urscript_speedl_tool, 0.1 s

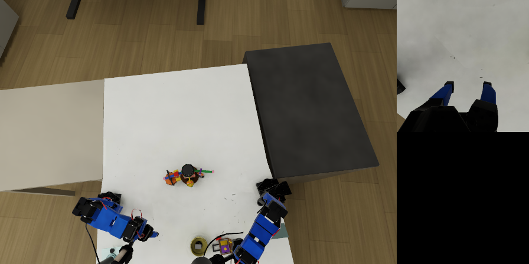R 120 813 -142, -1 100 0, -19 0 98, 20. L -186 801 -75, 3 100 -2, 86 -4 -51, 45. Camera 894, -1 94 33, 100 1 0

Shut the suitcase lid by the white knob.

speedl(in_tool([-0.012, 0.010, 0.058, -0.08, -0.09, 0.05]), a=5) # right
rq_move(211) # right
speedl(in_tool([0.000, 0.000, 0.000, 0.00, 0.00, 0.00]), a=5) # left
rq_move(153) # left
